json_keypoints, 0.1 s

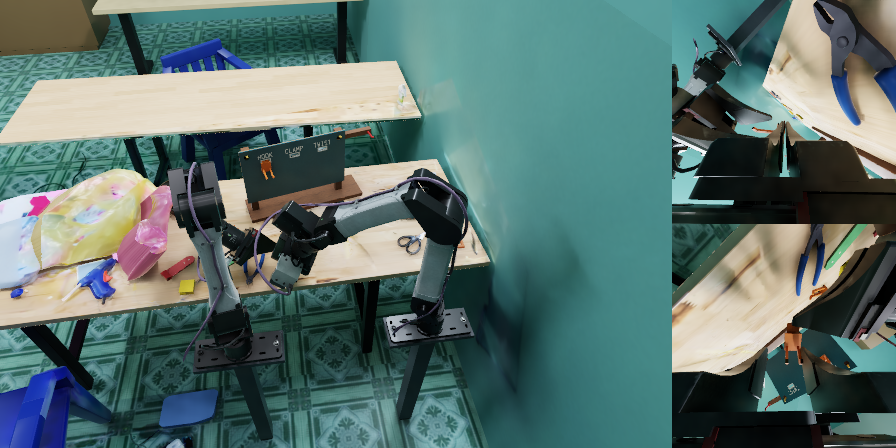R 246 77 105, 49 37 -79, 26 80 54, 52. L 256 129 74, -27 -75 -60, 71 27 -65, 2. Camera -539 74 974, 69 -10 -72, -14 -99 0
{"right": {"points": [187.4, 32.3, 199.9, 236.2, 48.0, 85.5, 255.0, 106.1, 124.4]}, "left": {"points": [288.1, 219.4, 146.6, 263.5, 132.5, 66.9, 247.8, 126.4, 81.4]}}

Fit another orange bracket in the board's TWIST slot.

{"right": {"points": [197.3, 39.6, 202.9, 249.1, 57.8, 90.2, 266.9, 115.2, 131.1]}, "left": {"points": [288.1, 219.4, 146.6, 262.7, 132.2, 67.6, 248.6, 126.7, 80.7]}}
